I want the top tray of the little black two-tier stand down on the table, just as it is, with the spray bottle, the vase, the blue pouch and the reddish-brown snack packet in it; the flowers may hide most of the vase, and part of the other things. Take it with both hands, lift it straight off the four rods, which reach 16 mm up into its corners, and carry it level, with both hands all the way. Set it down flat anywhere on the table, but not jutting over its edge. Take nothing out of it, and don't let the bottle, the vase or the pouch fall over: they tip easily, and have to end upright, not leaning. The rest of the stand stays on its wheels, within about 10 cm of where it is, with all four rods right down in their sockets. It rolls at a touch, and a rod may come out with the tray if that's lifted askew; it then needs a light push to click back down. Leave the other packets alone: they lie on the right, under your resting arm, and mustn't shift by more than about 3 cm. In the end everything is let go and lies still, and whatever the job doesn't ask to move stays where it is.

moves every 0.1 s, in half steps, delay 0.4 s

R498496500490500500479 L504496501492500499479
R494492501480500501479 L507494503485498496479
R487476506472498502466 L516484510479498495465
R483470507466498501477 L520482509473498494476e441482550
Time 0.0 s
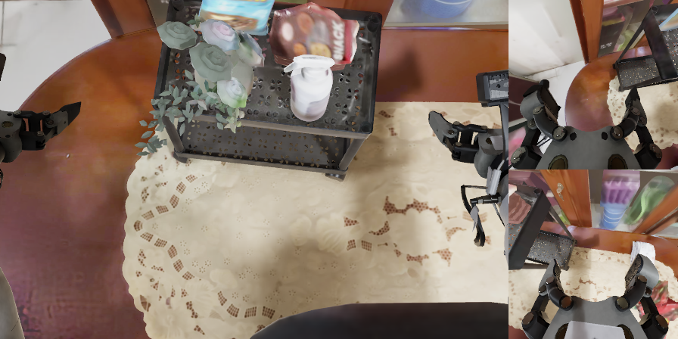C578 R575707319487558580599501516121e583704196 L430703323522557579596500472121e442699207

R478460514466498501466e706404628 L529474516472500492465e406468547
R484464513465496495477 L528482514471502494477
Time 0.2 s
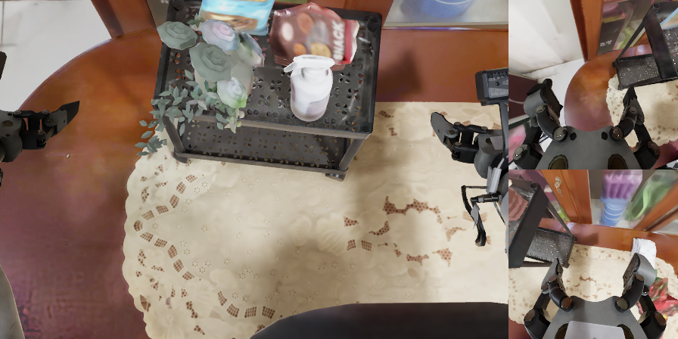C578 R574708318487564575599502516102e583704201 L430703322523561576596498473102e441699210

R503476508459498486465e705298634 L537484519471504496466
R512474510459500484476e620306623 L537486519469504497477e381412557
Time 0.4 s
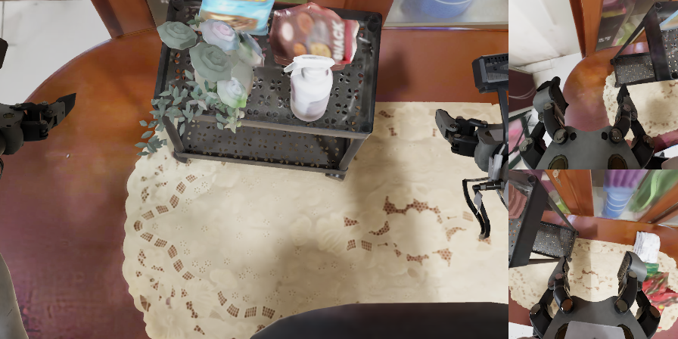C578 R572706317484574565599508515082e591701211 L433701323524567570597491476081e436697215

R499468518464500489486 L544488522469504497486e407408567
R481466521465498495500 L544490524471504496500
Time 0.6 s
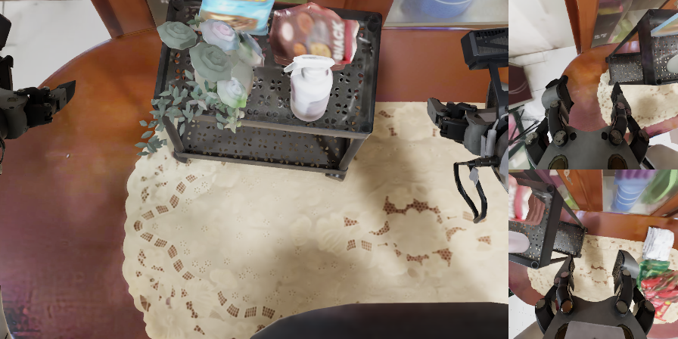C578 R564703318478580555597514517061e608690223 L436699325527573562596485477060e425693220

R467474519465496499500 L551492527471504494500
R460478518466496501500 L555494528471504492500e484422579
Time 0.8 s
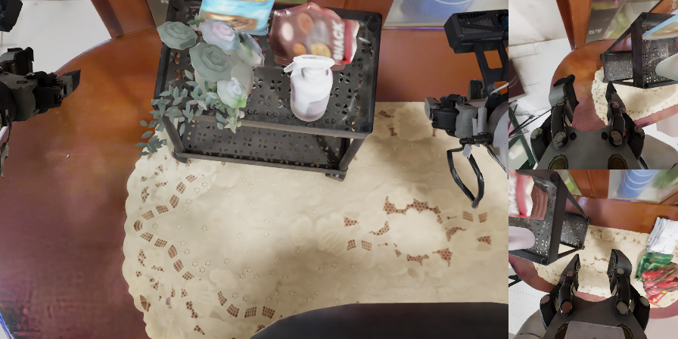C578 R564702317481589541598514516040e622673235 L441698326530579553595479478040e414685225

R456486517466500503500 L553496528473504494500
R460490516470504503500 L545498528477504495500
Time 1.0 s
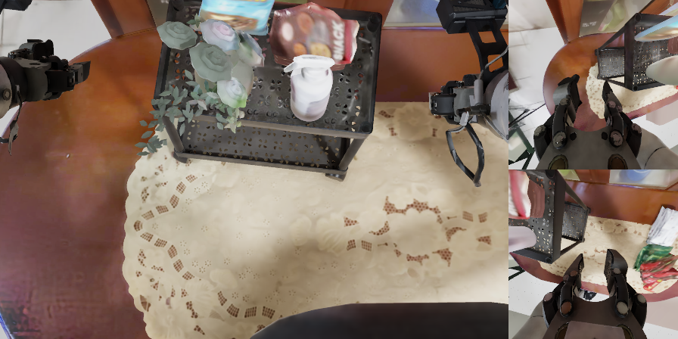C578 R561700317481594528598515515038e624660245 L446697328532584544594475479038e408677233

R472494512480504503500 L535498519483504495500
R475496510491508505500 L528498514485504496500
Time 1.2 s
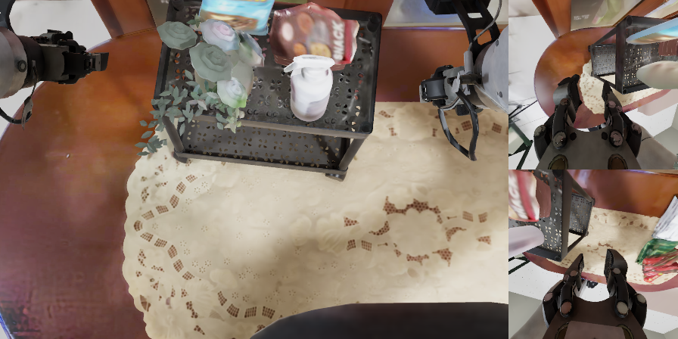C578 R557699318479597514597519514038e621651252 L453697331536587534593469481038e406670240

R477498506495514509500e493486507 L528500512485504494500
R476500504495514509500e499484504 L526500512487502496500
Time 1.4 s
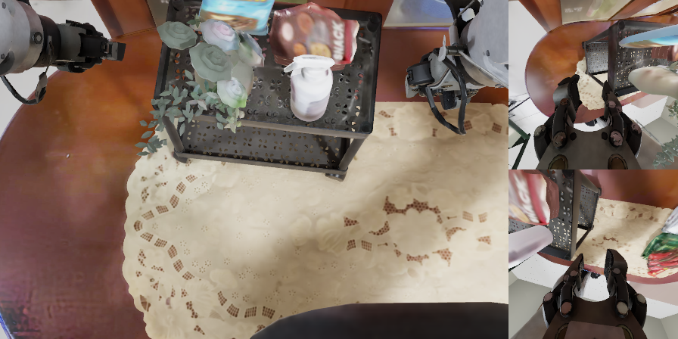C578 R553698319478597503597522510038e617645257 L457697333538589526592465482038e407665247

R489500506497512505500 L520502511490502498500
R491500505499508504500 L515500508491502497500
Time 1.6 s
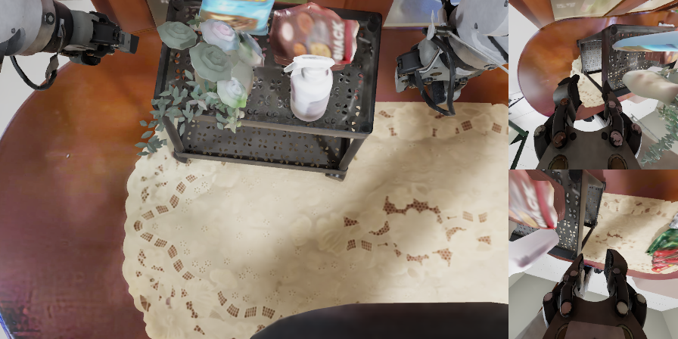C578 R551698320476597500597524507038e614642260 L460697335540589521591463483038e409661251

R488500502499508506500 L513500506491502497500
R488500502501510506500e506486497 L511502504491502497500e505472517
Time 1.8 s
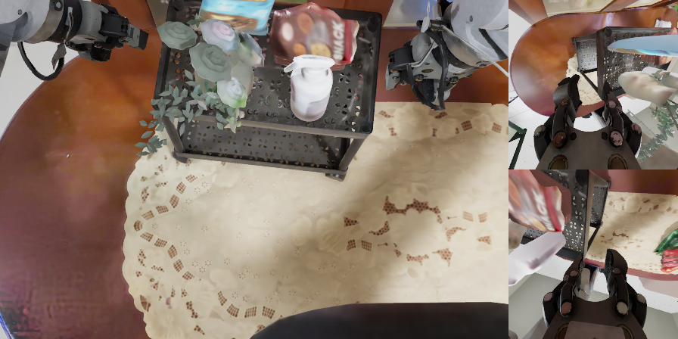C578 R548698320472596499596528501038e614641260 L463697336542589516590460484038e410659254

R488502502501510506500e508480497 L513502504491504497500e507472519
R496500503500510502500 L507502507492502499500
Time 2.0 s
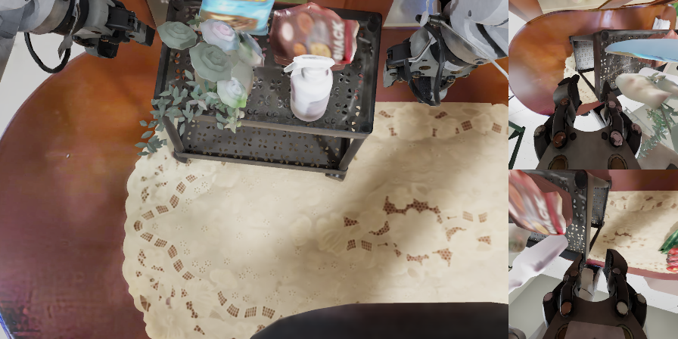C578 R547698321471596500596529498038e614641260 L464697337543589513590459484038e412657257

R496500501500510502500 L509500507493502497500
R496500501 L507500503
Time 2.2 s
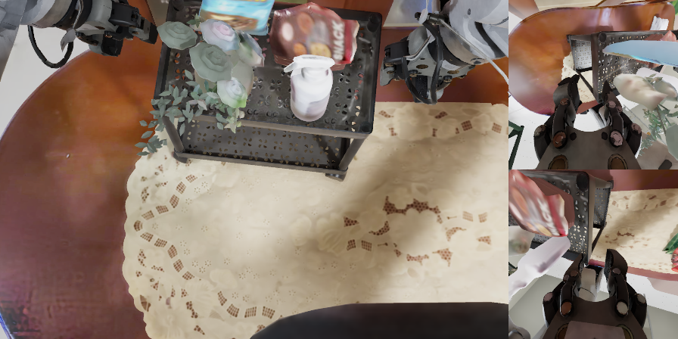C578 R545698321468595501595532494038e614640260 L466697337545589510589456485038e412654259

Le496488503
Le494488501
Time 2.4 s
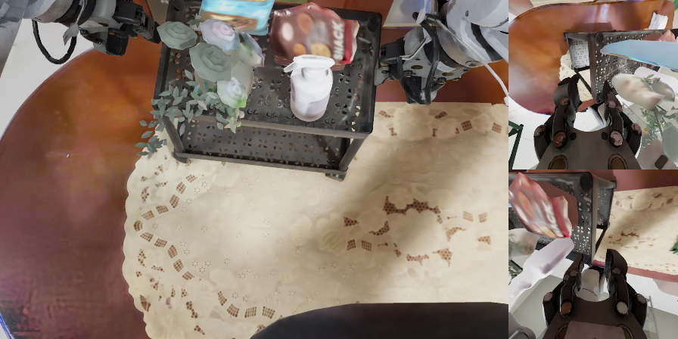C578 R545698321467594502594533491038e614639260 L467697338545589507589456486038e414652260

L496500501
hold
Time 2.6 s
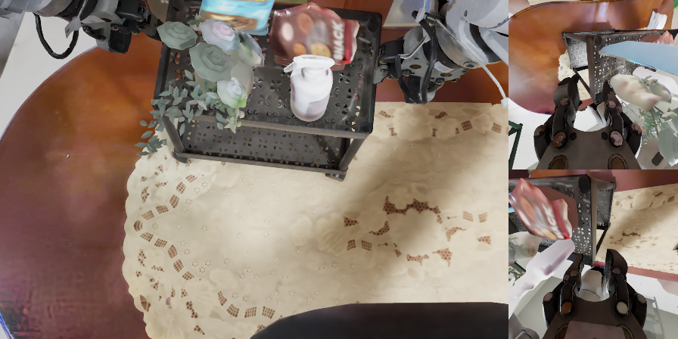C578 R544698321467594503594533489038e615640260 L467697338546588506588455486038e415651261

hold
hold
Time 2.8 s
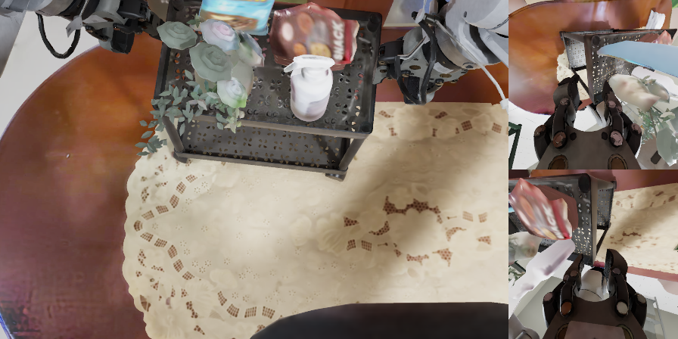C578 R544698321467594503594533489038e615640260 L468697338547588505588454485038e414651261

R496514501500498500500 L504512499500498502500
R494526501 L510526497500496502500
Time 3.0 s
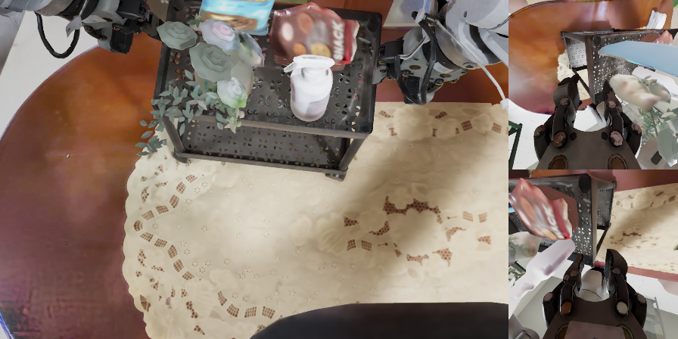C578 R544698321467594503594533489038e615640260 L468697338547588505588454485038e414650261

R490532500500498500495 L513534494498498500495
R490530500500498500495 L513530494498500500495e496492501
R490526498e495496505 L512524498e496484503
R492520499e495490505 L502518500
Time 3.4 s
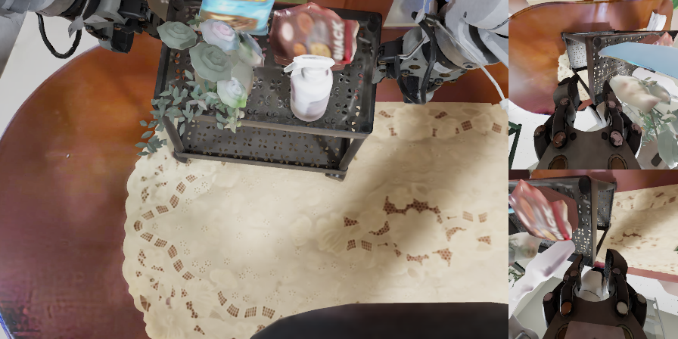C578 R544700321467594503594534489038e614641260 L469699338546589506588455487038e414651261

R498514500 L504514499
R496512501500498498494 L506514501500500500494
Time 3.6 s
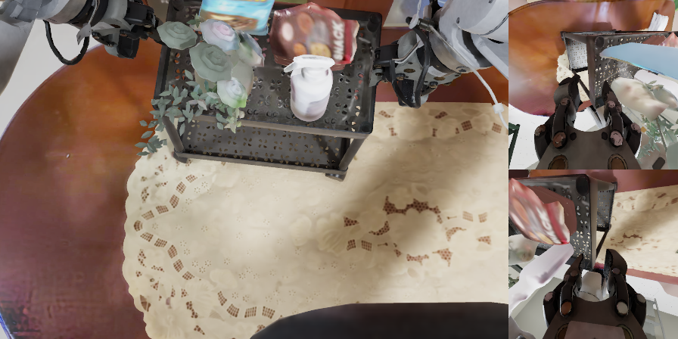C578 R543703321466594503594534490034e614642260 L471702338547588506588454487033e414651261

R494514499500498500494 L508516499500500500494
R494516499 L508516499500500500495e499488504
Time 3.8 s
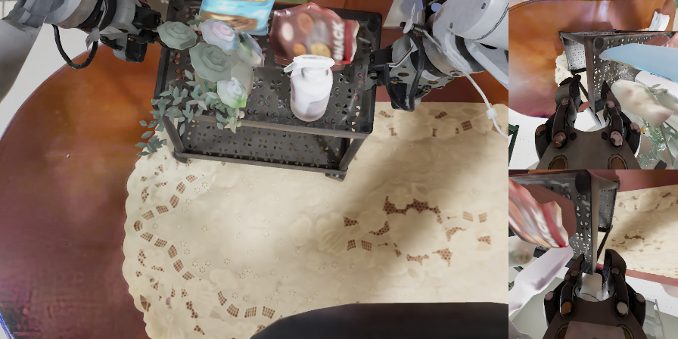C578 R542705321466594503593534490033e613642260 L471704337546589506588455487033e414650261

R496514499 L508514499e497482505
R496508499500500500494 L498506500500502502489
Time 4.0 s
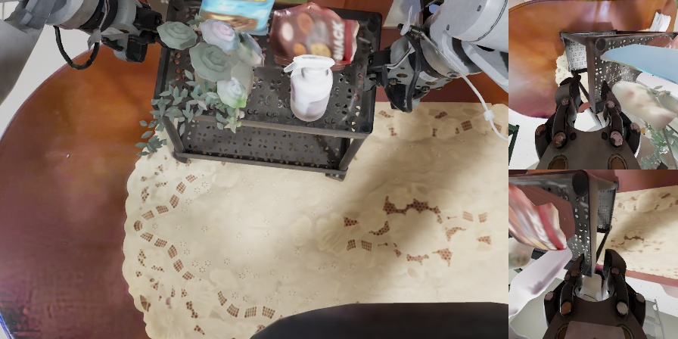C578 R542706322466594503594534490031e613642261 L471705338546589506588455487031e414651261

R498504498500500500494 L496502501500500500494
R498500498500500500489 L496500501500500500489
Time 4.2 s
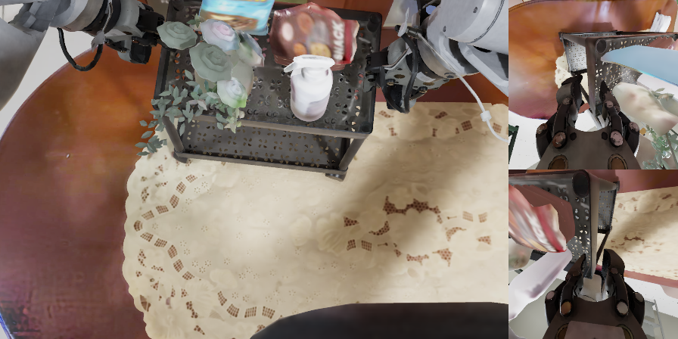C578 R541708322466594503594534490028e613642261 L473707338547588506588454487027e414650262

R498498498500500500489 L498500500500500500490
R498500498500498500490 L498502500500500500491
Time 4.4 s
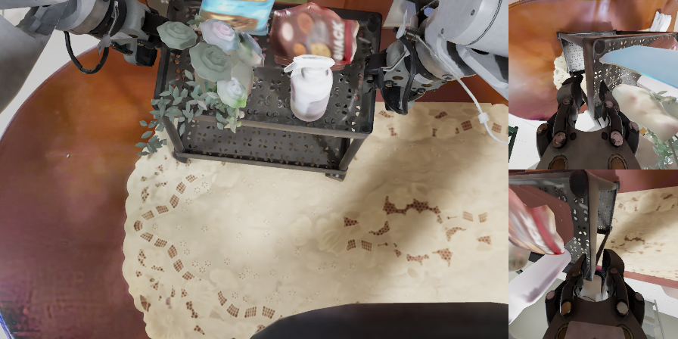C578 R541709322466594503594534490026e613643261 L473707337546589506588455487023e414649262

R498500498500498500492 L498502500500500500493
R500500498500500498494 L498500500500500500494
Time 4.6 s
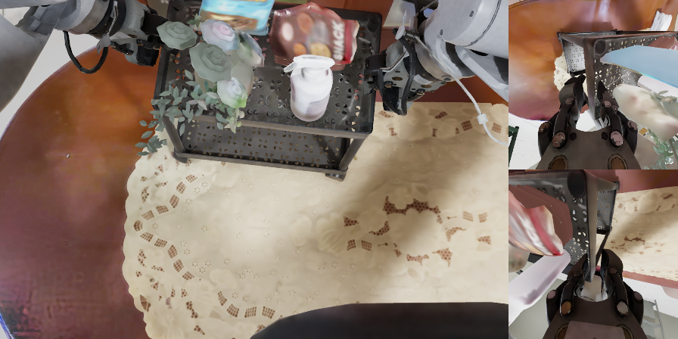C578 R541709322466594503594534490019e613643261 L473707338546588506588455487017e414649262

R502500500498500498495 L498500500500500500495
R502500500500500498495 L498502500500500500504
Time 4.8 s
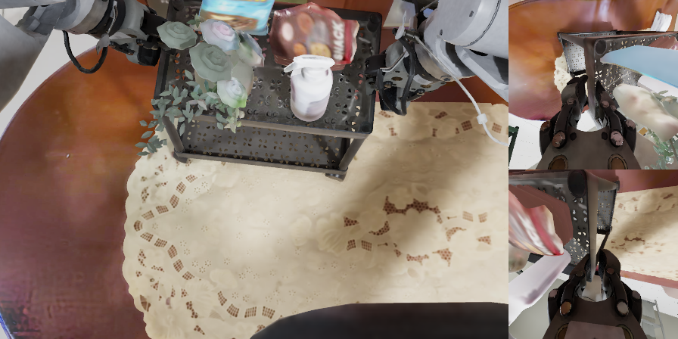C578 R541709322466594503594534491012e612643261 L473707337546588506588455487011e414649262

R502500500500500500495
R502500500500500500504
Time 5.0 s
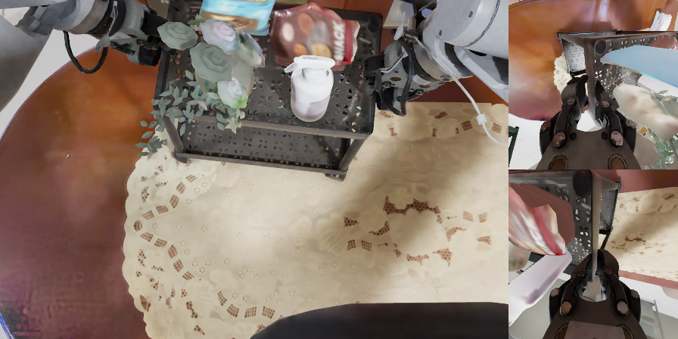C578 R541709322466594503594534491008e612643261 L473707337547588506588455486011e414649262

hold
hold
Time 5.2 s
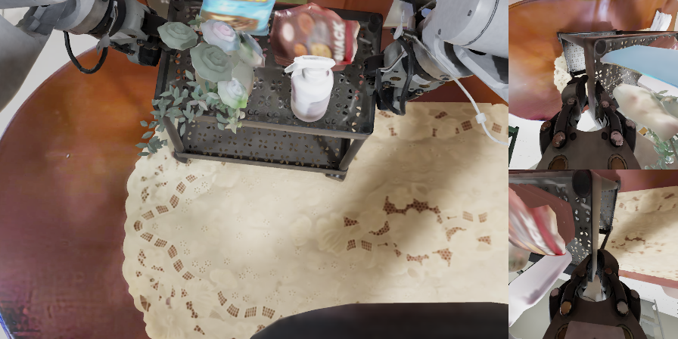C578 R541709322466594503594534490008e612643261 L473707337547588506588455486011e414649262

hold
hold
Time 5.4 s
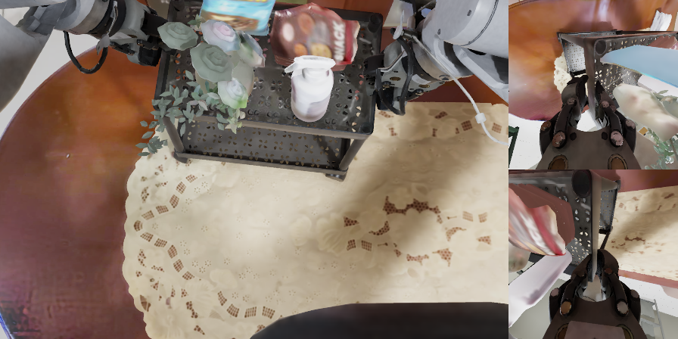C578 R541709322466594503594534491008e612643261 L473707337547588506588454486011e414649262

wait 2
R500496500500500500490 L498496500498498502490
R500490500 L498490500
R500482500 L498482502
R502474502 L499474504
R502468502 L499466504
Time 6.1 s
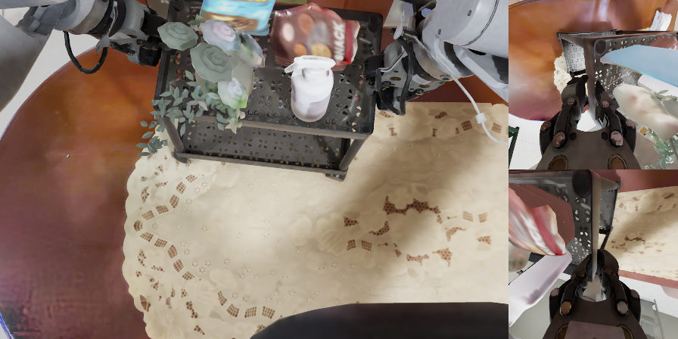C578 R541709321466594503594534491008e612643261 L473707337546588506588455487011e414649262

R500464502 L497460505e488468502
R498466502e500468502 L497460505e488464502
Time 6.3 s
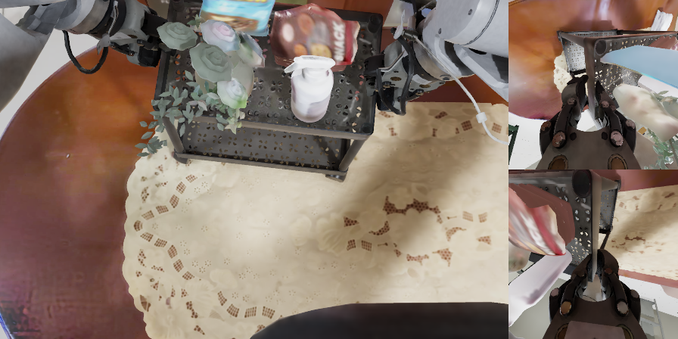C578 R541707321466594502594534490008e612642261 L473706337546589505588455487011e414648262

R499468504e500466502 L495464505
R503480504 L499478504
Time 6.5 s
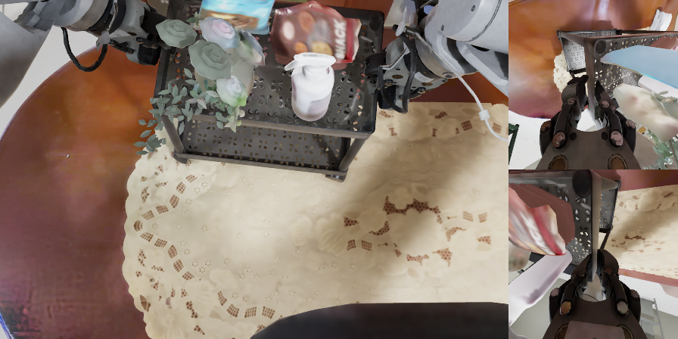C578 R541705321466594502594534490008e613641261 L473704337546589505588455487011e414647262

R502492502 L499488504
L496494503
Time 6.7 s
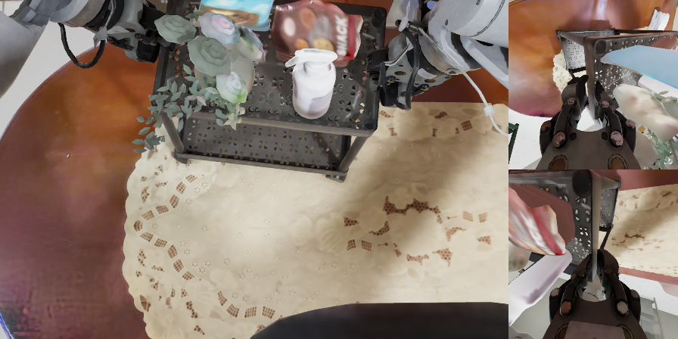C578 R541702321466594502593534490008e613638261 L473701337546589504588455487011e413644263

L496494503
L496494503
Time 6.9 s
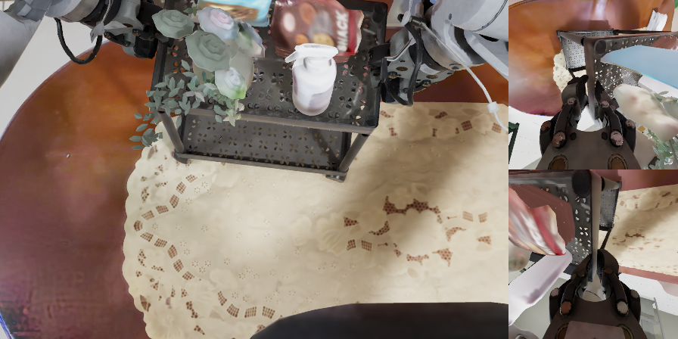C578 R541699321466594503594534490008e613636261 L473699337546589505588455487011e413643263

L496494503
L496494503
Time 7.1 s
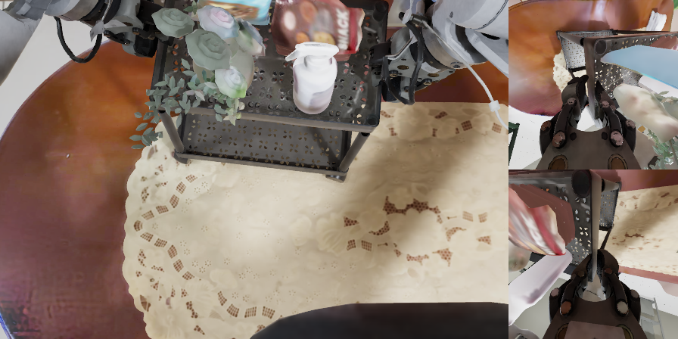C578 R541699321466594503594534491008e613636261 L473699337546589505588455487011e412642263

L496494503
L496494503
L499494504
L499494504
L498496502
L498496502
R499500496 L496496499
R497500492 L493496495
R491500483 L488496486
R486500476 L484496478
R480500465 L479496467
R477500457e511496492 L474496460e454482465
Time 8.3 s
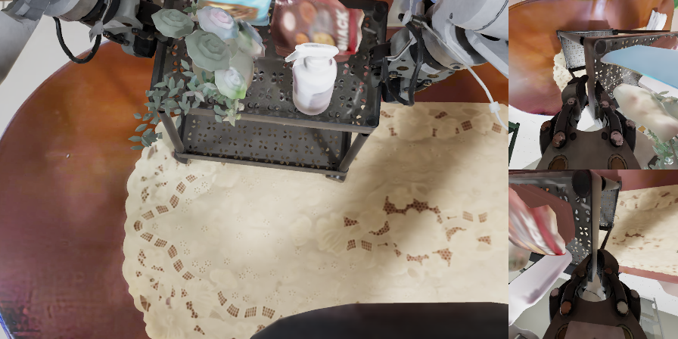C578 R540699321466594503594534491008e613636261 L473698336546589505588455487011e411642262

R471498444e513492492 L468496448e446480454
R470498436 L467494440
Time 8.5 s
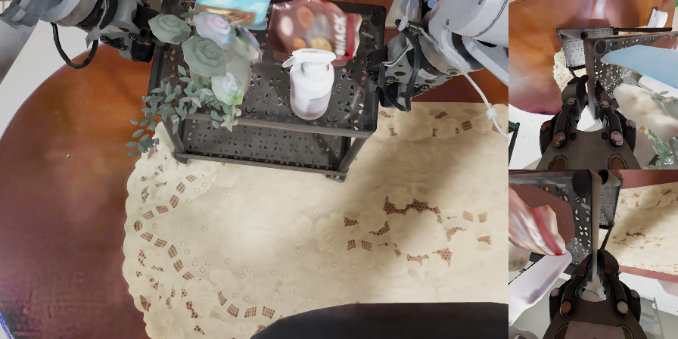C578 R539699318466594503594534491008e614636261 L471699334546589505588455487011e409643260

R481500458 L478496461
R483498458 L480496461
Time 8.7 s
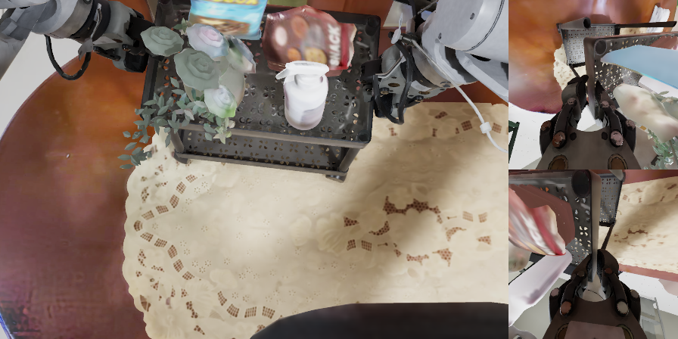C578 R537699314466594503593534490008e615636260 L469699330546589505588455487011e405641257

R474500447e496440499 L470494450
R473498443 L470496448
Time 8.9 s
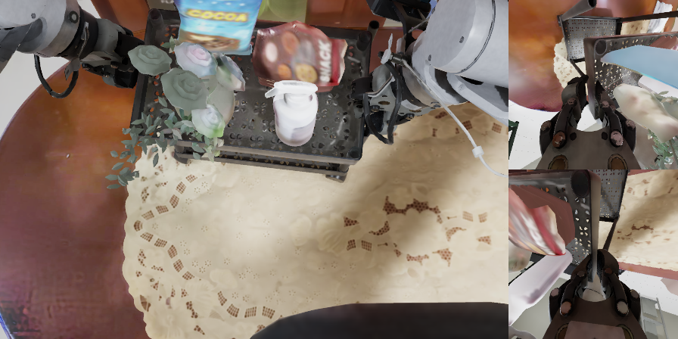C578 R533699308465594503593535490008e616634259 L465698323546589505589455487011e400640252

R475498445 L472496448
R470500438e488458502 L467496442
